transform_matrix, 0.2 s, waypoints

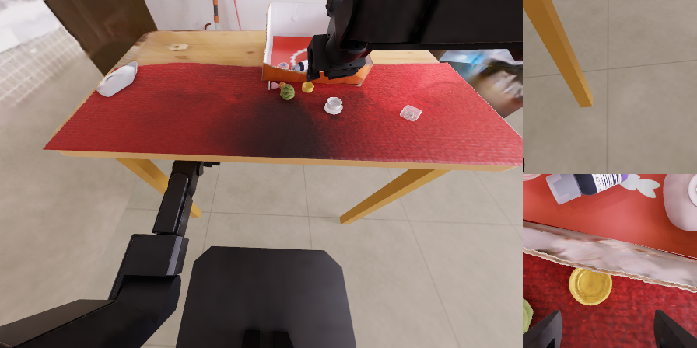R 642 -107 54, 55 8 -83, 16 -99 1, 53. L 618 257 -210, 87 6 -50, -2 -99 -15, 99. Base. Camera 219 23 286, 50 2 -86, 4 -100 0
right matrix: 0.821 0.163 0.547 0.642 0.139 -0.987 0.085 -0.107 0.553 0.006 -0.833 0.054; gripper: 0.053
left matrix: 0.500 -0.017 0.866 0.618 -0.136 -0.989 0.060 0.257 0.855 -0.147 -0.496 -0.210; gripper: 0.099
base: 0.000 0.000 0.000

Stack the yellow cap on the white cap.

right matrix: 0.818 0.157 0.553 0.642 0.131 -0.988 0.086 -0.103 0.560 0.002 -0.828 0.044
